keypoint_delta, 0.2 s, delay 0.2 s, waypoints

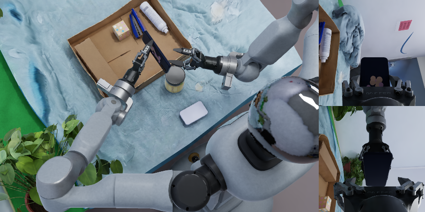R 40 1177 544, -98 -15 13, 15 -99 -1, 100. L -36 1164 578, 46 7 88, 15 -99 -1, 72. Camera 1443, 0 96 28, 100 0 0

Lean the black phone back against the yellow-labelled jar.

R472494497502492500500508499 L500500500494540501507458500
